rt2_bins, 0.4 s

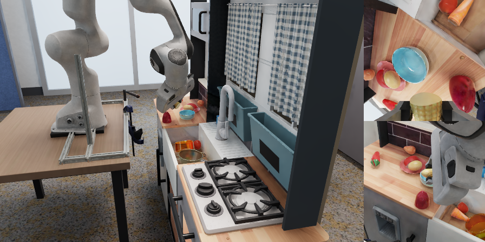R 370 -4 81, 7 55 -83, -79 -48 -38, 30. Camera 166 -1171 494, 18 90 -39, 98 -20 -1

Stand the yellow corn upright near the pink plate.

0 123 160 125 162 146 88 167
